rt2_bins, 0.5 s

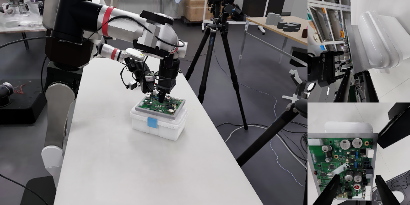R 340 -59 175, -9 7 -99, 54 84 2, 79. L 293 34 151, 21 -92 -32, -6 31 -95, 26. Camera 124 -1061 749, 14 85 -51, 99 -16 0

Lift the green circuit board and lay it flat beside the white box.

0 128 128 127 128 128 128 137 128 127 128 127 128 129 237
